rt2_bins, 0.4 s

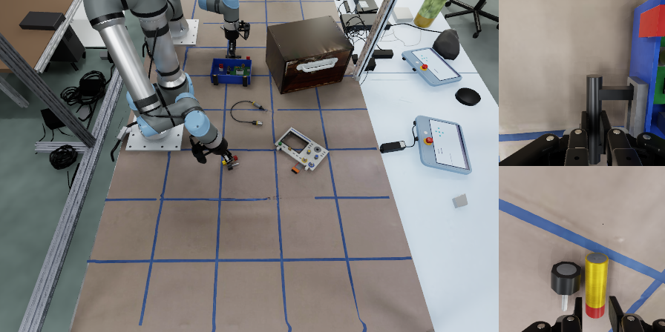R 352 -550 41, 30 15 -94, -45 89 -1, 28. L 350 106 47, -1 -1 -100, -6 -100 1, 14. Camera 436 -1136 1006, 0 49 -87, 100 -1 0

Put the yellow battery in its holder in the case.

0 129 129 124 128 128 128 174 128 128 128 128 128 128 255
